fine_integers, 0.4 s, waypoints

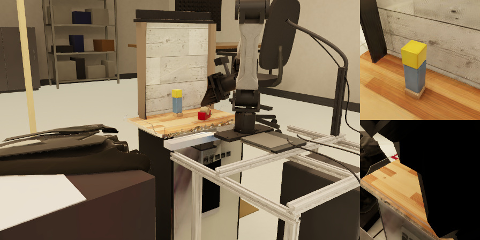R 260 -60 60, 80 48 -36, 51 -86 -2, 52. Camera -720 754 324, 79 -56 -25, -58 -82 1
25994,-5953,5979,-22871,-6083,-15541,5185

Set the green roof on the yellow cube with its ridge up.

28224,-15537,5017,-24551,-9393,-10896,5267
